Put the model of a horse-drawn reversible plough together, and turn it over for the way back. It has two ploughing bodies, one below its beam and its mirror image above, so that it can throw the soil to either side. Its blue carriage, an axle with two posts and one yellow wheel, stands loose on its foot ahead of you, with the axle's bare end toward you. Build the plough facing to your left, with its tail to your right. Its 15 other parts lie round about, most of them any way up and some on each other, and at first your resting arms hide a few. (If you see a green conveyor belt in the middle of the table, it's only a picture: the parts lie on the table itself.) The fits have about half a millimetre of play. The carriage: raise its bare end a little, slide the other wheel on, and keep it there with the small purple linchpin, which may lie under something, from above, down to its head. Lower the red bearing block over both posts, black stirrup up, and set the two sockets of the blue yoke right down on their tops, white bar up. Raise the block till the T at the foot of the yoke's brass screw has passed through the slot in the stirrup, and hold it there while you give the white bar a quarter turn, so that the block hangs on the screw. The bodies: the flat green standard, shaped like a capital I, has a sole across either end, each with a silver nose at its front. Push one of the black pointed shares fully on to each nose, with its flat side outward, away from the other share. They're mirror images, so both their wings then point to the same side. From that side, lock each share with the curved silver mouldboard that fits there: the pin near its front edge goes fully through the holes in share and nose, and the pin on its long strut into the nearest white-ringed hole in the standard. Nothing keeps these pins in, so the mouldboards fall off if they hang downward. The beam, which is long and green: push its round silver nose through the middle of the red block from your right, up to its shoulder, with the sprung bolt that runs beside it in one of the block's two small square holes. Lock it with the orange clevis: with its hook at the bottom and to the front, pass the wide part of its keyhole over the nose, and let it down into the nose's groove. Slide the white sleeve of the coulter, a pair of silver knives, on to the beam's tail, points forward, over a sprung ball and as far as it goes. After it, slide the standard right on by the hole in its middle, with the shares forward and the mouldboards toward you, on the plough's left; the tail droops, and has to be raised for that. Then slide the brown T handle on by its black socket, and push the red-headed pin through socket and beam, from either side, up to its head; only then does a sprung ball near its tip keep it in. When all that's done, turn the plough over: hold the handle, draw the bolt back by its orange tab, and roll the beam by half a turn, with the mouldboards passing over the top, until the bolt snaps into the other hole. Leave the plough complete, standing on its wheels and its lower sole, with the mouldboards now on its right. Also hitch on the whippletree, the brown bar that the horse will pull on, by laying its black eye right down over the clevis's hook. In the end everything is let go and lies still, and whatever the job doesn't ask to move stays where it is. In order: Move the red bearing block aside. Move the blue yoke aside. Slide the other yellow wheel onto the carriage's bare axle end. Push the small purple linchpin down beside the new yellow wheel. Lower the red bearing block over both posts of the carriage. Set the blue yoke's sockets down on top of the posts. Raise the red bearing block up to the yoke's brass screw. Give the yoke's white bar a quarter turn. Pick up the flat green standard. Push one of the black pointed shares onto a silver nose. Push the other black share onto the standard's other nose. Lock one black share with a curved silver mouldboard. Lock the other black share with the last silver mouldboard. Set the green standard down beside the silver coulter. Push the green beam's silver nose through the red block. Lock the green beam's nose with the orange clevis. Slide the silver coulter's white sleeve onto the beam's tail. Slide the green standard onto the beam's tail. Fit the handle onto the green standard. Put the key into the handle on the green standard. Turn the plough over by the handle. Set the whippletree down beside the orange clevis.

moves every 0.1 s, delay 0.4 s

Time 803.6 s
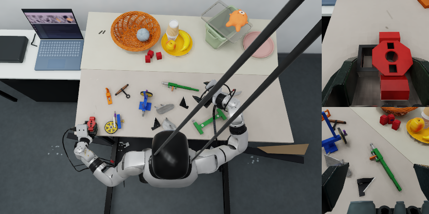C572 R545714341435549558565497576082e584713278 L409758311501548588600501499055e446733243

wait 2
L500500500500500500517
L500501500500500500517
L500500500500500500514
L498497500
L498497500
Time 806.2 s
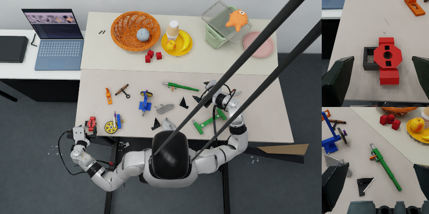C572 R545714341435549558565497576082e584713278 L409751307501548588600501499070e445731239

L534500505484535515500
L533504504483535515500
L532508503483535515500
L532511504483535514500
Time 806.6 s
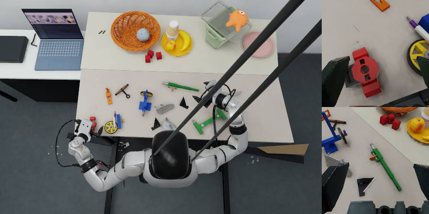C572 R545714341435549558565497576082e584713278 L419747309521563575593511464081e439723240

L531515503483534514500
L530517502483534515500
L528520501482533515500e498472543
L517516498487521510500e500480529
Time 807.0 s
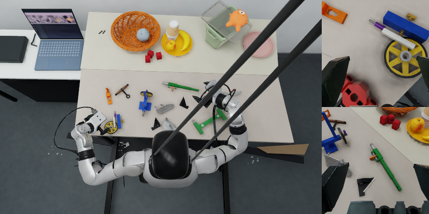C572 R545714341435549558565497576082e584713278 L433747311536583543561514422081e432713248

L504515492490507504500
L498512492495499499500
L498502500
L498499503
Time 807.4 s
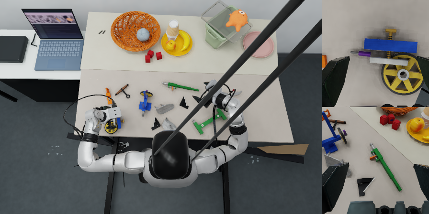C572 R545714341435549558565497576082e584713278 L444750314531594513520507402081e429705261

L498497505
L498498504
L499499502
hold
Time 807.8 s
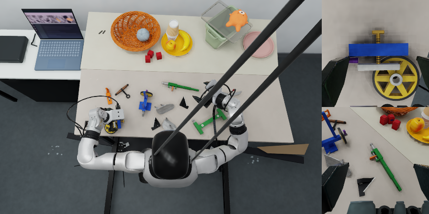C572 R545714341435549558565497576082e584713278 L445754311530595504516499401081e430703263

hold
hold
hold
L501502500498500499500
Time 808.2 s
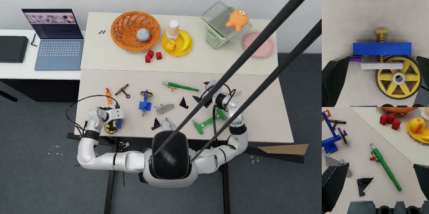C572 R545714341435549558565497576082e584713278 L445753312530595506517501401081e430703263

L502504500496500497500
L501504499495500498500
L499504497496500500500
L498502497
L499502498
L499501499
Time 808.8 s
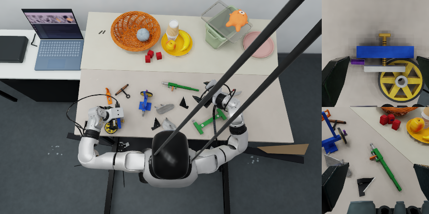C572 R545714341435549558565497576082e584713278 L446753313533594506517500402081e430704264

hold
hold
hold
hold
hold
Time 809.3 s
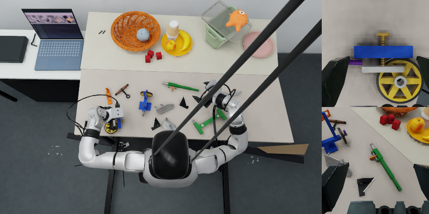C572 R545714341435549558565497576082e584713278 L446754313533594504517498402081e430704265

L500501500
L500502499501500500500
L501504499
L501504500
L502503502e500495501
L503504501e500495501
L503506499
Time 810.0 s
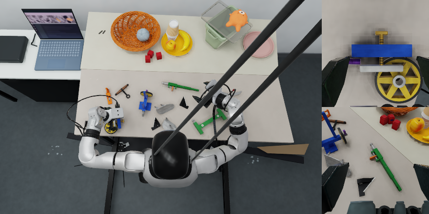C572 R545714341435549558565497576082e584713278 L445755312532595503518497402081e430704265

L504508499
L504507500
L503507501
L503508501
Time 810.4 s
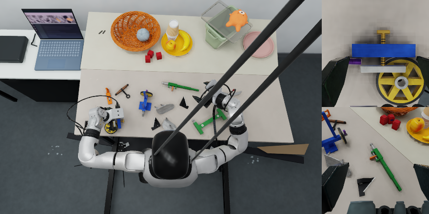C572 R545714341435549558565497576082e584713278 L445756312531595504518498402081e430704265

L502508501
L501505500500500500460
L500502500500500500460
L500501500500500500460
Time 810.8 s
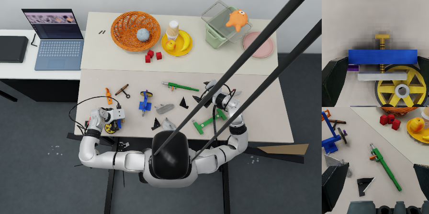C572 R545714341435549558565497576082e584713278 L446758312533594503518498402081e430705265

L500501500500500500460
L500501500500500500460
hold
hold
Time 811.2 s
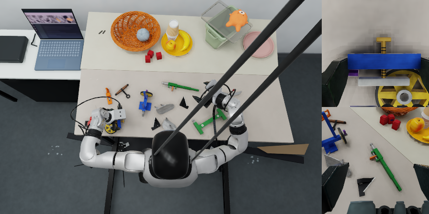C572 R545714341435549558565497576082e584713278 L447760312533594503517498402076e430706266

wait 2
L498486501501497499490
L496472503501495499490
L485469512503481498490
L477474521505469496490
L468483524506461495490
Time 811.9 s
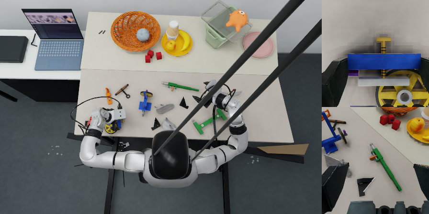C572 R545714341435549558565497576082e584713278 L447760312532595504517498402076e430706265

L464485526506458496490
L463489526506458496490
L464494525506458495490
L462501523505458495490
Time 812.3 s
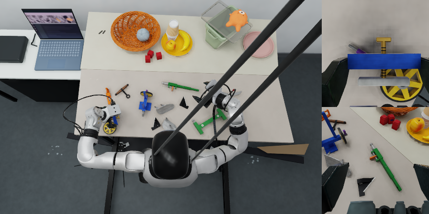C572 R545714341435549558565497576082e584713278 L442753315532594511535499406076e430702265

L462505522504458496490
L461510521503458496490
L459513518502457497490
L466519512501467498490
